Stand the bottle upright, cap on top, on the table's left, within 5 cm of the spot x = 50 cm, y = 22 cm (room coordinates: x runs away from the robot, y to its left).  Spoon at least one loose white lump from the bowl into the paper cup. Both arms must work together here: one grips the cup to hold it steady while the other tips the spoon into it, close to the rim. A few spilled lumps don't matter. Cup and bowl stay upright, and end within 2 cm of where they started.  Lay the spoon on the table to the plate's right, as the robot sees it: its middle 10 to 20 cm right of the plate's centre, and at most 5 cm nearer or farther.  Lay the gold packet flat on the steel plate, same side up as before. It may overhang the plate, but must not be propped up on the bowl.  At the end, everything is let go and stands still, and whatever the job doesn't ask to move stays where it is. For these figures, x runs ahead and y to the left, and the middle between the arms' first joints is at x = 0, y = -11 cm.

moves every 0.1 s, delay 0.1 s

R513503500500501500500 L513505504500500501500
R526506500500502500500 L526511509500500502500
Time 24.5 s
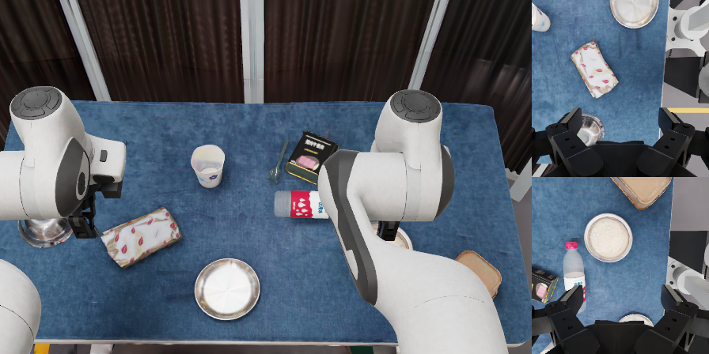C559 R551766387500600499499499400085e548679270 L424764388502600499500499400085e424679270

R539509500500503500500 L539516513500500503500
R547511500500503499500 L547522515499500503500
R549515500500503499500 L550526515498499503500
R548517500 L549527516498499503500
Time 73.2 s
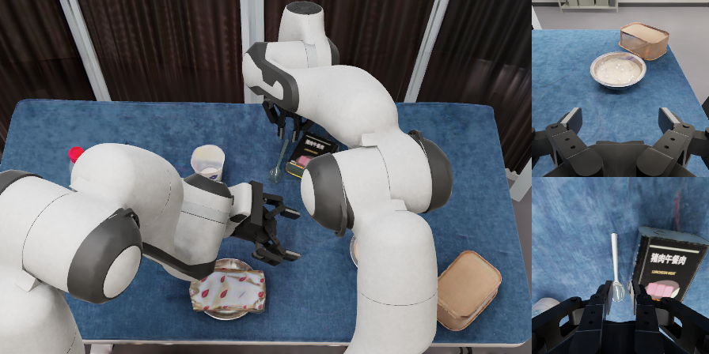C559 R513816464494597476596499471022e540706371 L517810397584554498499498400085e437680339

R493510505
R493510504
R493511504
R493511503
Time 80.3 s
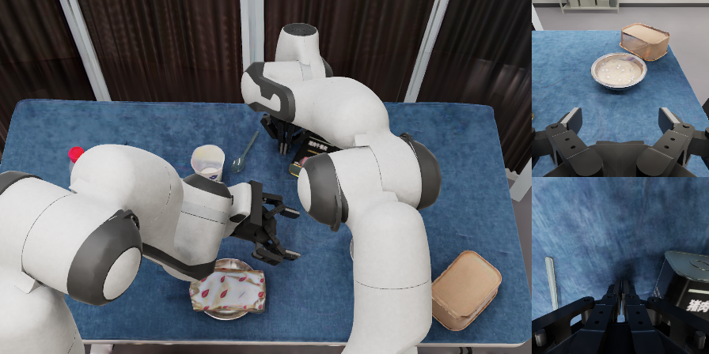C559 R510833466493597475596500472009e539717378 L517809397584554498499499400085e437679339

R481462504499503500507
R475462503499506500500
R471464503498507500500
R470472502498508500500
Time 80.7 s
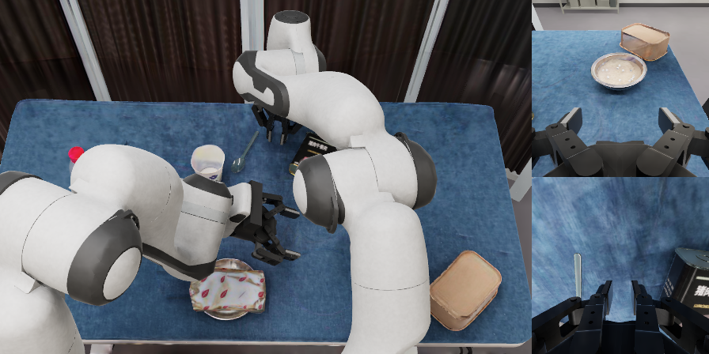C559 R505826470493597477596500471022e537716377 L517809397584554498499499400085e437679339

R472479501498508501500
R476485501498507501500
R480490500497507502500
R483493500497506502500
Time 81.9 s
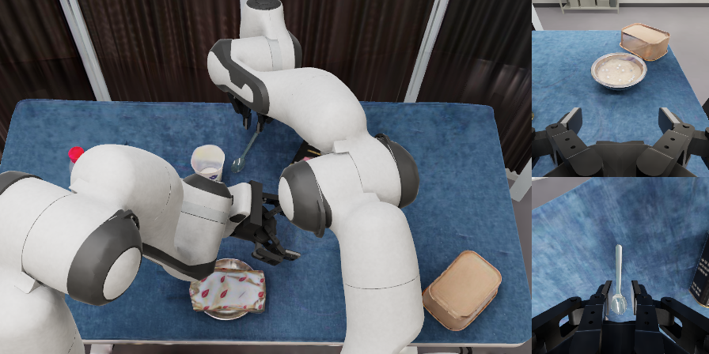C559 R492820473493597479592498462022e531719378 L517809397584554498499499400085e437679339

R494494497497503503500
R494494496497503503500
R494494496497503503500
R494494496497503503500
R494494496497503503500
R494493496497503503500
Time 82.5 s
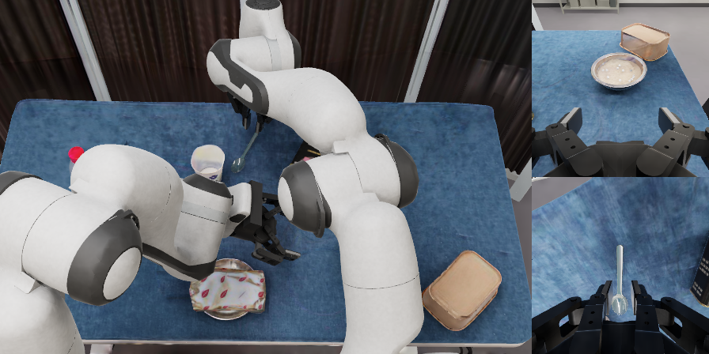C559 R492820473493597478592498461022e531720378 L517809397584554498499499400085e437679339

R495494497497502503500
R497496499498502502500
R498497499
R498498499
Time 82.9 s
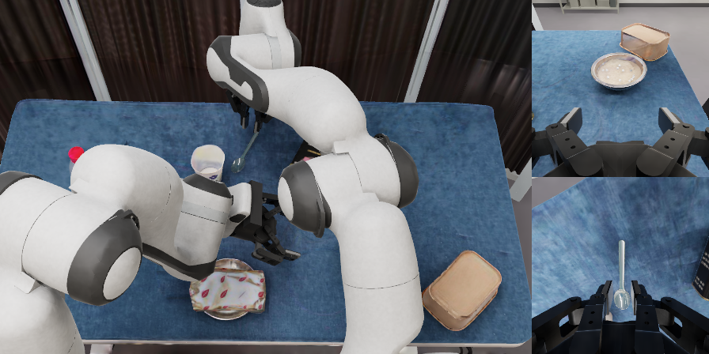C559 R491818472491597477592499460022e531720378 L517809397584554498499499400085e437679339

R498499499
R499499499
R499498499
R499498499
R499498499
R499498499
R499498499
R499498499
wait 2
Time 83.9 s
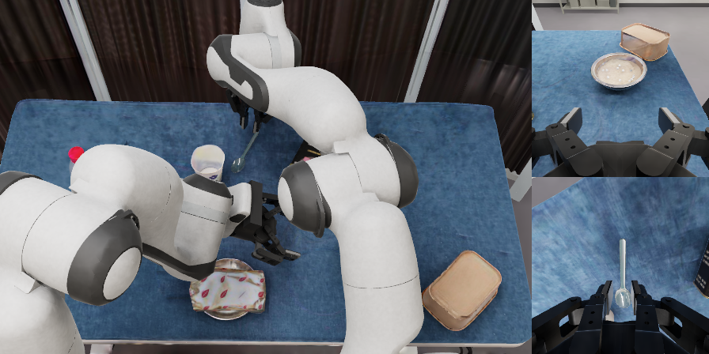C559 R491818472490597476591499459022e531720378 L517809397584554498499499400085e437679339

hold
hold
hold
hold
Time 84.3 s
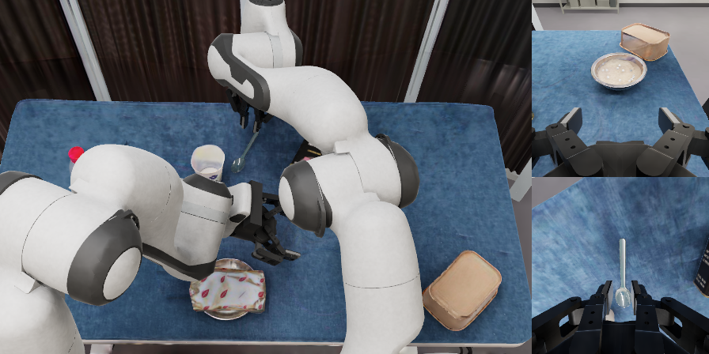C559 R491818472490597476591499459022e532720378 L517809397584554498499499400085e437679339

hold
R500512500
R501523500
R501523500
R501526502
R500524504
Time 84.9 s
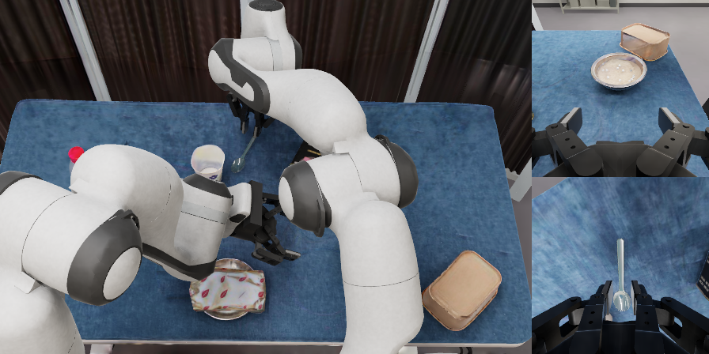C559 R491824471490596474591498459022e532722379 L517809397584554498499499400085e437679339

R500521505
R500517506
R500514506
R500512506503499500500
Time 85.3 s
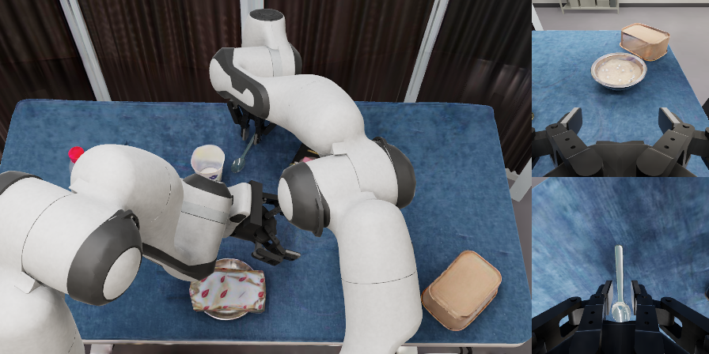C559 R491829471490596474591498458022e531725380 L517809397584554498499499400085e437679339

R500510506503499500500
R500510506503498500500
R501511506503498500500
R501510506503498500500
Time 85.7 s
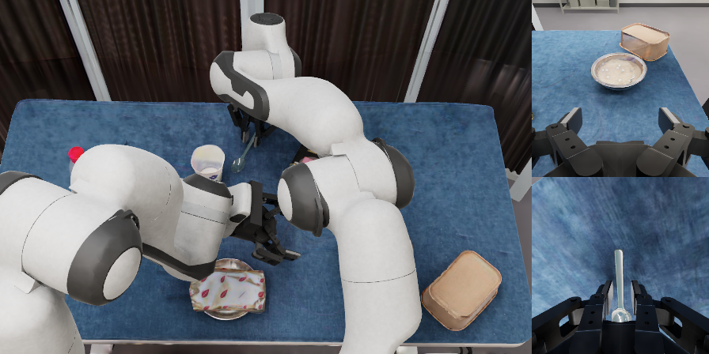C559 R491832471489596474591499458022e531726380 L517809397584554498499499400085e437679339

R501508506503498500500
R501505506503498500500
R501503506503498500500
R501502506503498500500
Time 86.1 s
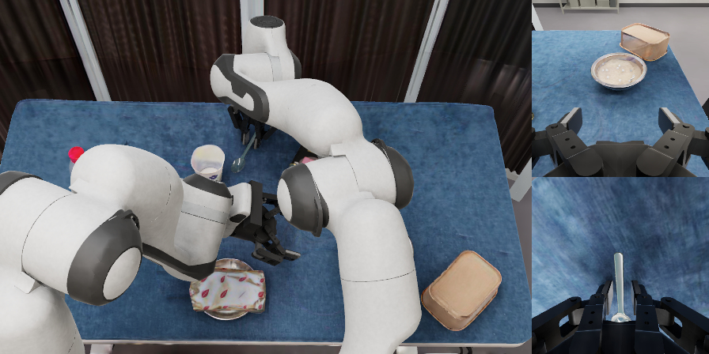C559 R491833471489596474591499458022e531727381 L517809397584554498499499400085e437679339

R501502504
R501502502
R502502501
R502501500
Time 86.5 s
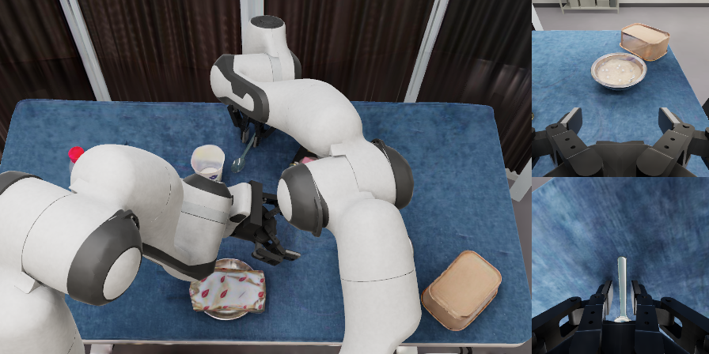C559 R491834472489596476591500458022e531727381 L517809397584554498499499400085e437679339

R502501500
R502501500
R502501500
R502501500
R502501500
R502501500
R502501500
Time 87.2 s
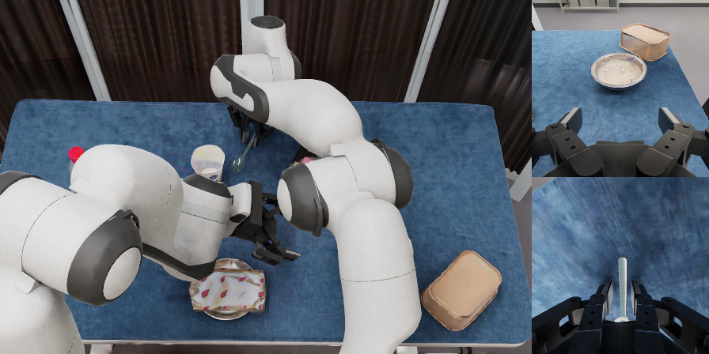C559 R491834472489596476591500459022e531727381 L517809397584554498499499400085e437679339

R502501500
R502500500500499499478
R502500500500500499478
R502501500500500499479
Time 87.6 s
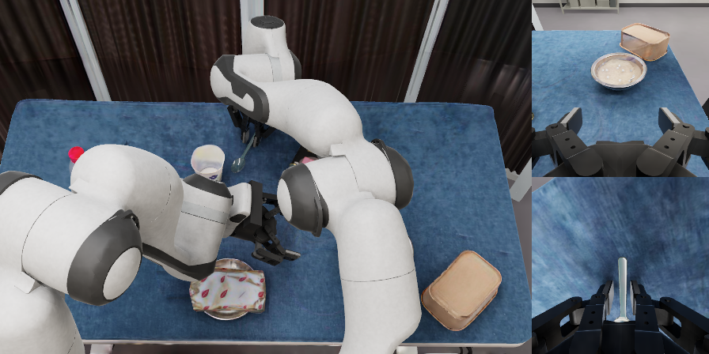C559 R491834472489596476591500459014e531727381 L517809397584554498499499400085e437679339

R501501499500500499493
R501501499500500499492
R501501499500500499492
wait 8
R501482499
R501462499
R511447493500505498492
